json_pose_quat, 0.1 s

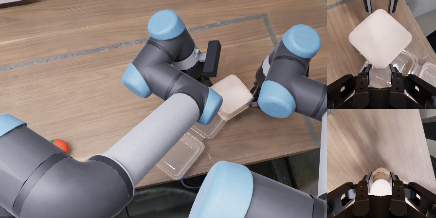R 436 -360 131, 7 14 -99, -90 43 -1, 32. L 491 -241 123, -18 -37 -91, -91 42 1, 32. Camera 7 -4 1138, 41 -10 -91, -23 -97 0
{"right": {"position": [0.436, -0.360, 0.131], "rotation": [0.069, -0.532, 0.843, 0.040], "gripper": 0.032}, "left": {"position": [0.491, -0.241, 0.123], "rotation": [0.180, 0.527, -0.823, 0.111], "gripper": 0.032}}

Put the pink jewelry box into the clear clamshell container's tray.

{"right": {"position": [0.444, -0.336, 0.130], "rotation": [0.071, -0.578, 0.811, 0.051]}, "left": {"position": [0.484, -0.223, 0.129], "rotation": [0.176, 0.565, -0.797, 0.123]}}
